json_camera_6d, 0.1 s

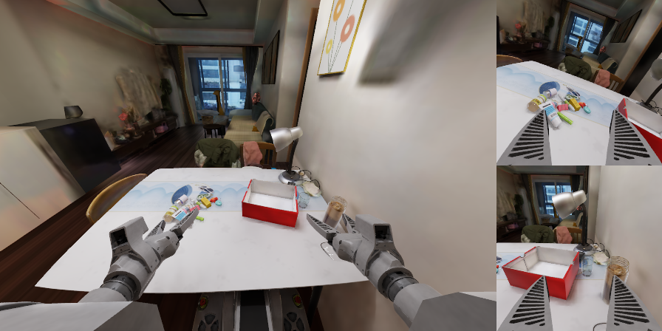R 281 185 499, 0 -16 99, 100 -1 0, 119. L -243 184 493, -3 -17 98, 94 -35 -3, 118. Base. Camera 614, 1 -87 -50
{"right": {"position": [0.281, 0.185, 0.499], "rotation": [-0.005, -0.987, -0.159, 1.000, -0.006, 0.003], "gripper": 0.119}, "left": {"position": [-0.243, 0.184, 0.493], "rotation": [-0.352, -0.920, -0.173, 0.936, -0.352, -0.034], "gripper": 0.118}, "base": [0.000, 0.000, 0.000]}

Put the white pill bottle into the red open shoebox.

{"right": {"position": [0.281, 0.185, 0.499], "rotation": [-0.005, -0.987, -0.159, 1.000, -0.006, 0.003], "gripper": 0.119}, "left": {"position": [-0.243, 0.184, 0.493], "rotation": [-0.352, -0.920, -0.173, 0.936, -0.352, -0.033], "gripper": 0.118}, "base": [0.010, -0.002, 0.000]}
